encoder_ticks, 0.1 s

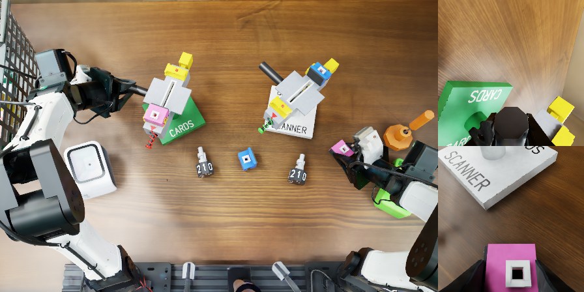R joints -29 90 24 5 -48 -51, 292 -266 31, 63 51 -59, 60 -80 -5, 40. L joints 16 109 70 -26 41 -56, 440 259 97, 51 -55 -67, 66 -25 71, 20. Camera 30 32 906, 30 1 -95, 0 -100 -1
1722,3076,2317,2107,1500,1470,40,2234,3291,2850,1757,2520,1412,20

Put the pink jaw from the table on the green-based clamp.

1722,3000,2349,2047,1502,1478,25,2234,3291,2850,1757,2520,1412,14
